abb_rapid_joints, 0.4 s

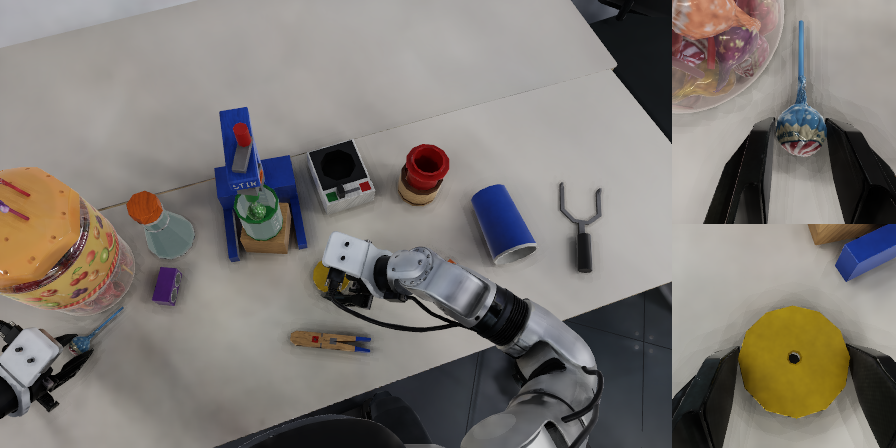R joints -30 -47 24 -20 34 53 23, 282 -85 12, 42 57 -70, 80 -60 -1, 58. L joints -32 61 -9 50 -15 -18 -70, 307 294 16, 46 -56 -69, -85 -49 -17, 26. Camera 90 -20 680, 37 -14 -92, -35 -94 0
T_ROB_R: MoveAbsJ [-30.1,-47.2,24.3,-20.0,34.4,52.7,23.0], vmax, fine, tool0;
T_ROB_R: g_MoveTo 57.7;
T_ROB_L: MoveAbsJ [-31.9,60.8,-9.3,49.5,-14.5,-18.1,-69.9], vmax, fine, tool0;
T_ROB_L: g_MoveTo 25.9;

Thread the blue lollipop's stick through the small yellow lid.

T_ROB_R: MoveAbsJ [-32.9,-49.2,19.4,-25.5,39.5,60.9,23.1], vmax, fine, tool0;
T_ROB_R: g_MoveTo 43.2;
T_ROB_L: MoveAbsJ [-22.9,64.0,-0.6,35.6,-27.6,-13.8,-75.5], vmax, fine, tool0;
T_ROB_L: g_MoveTo 13.6;
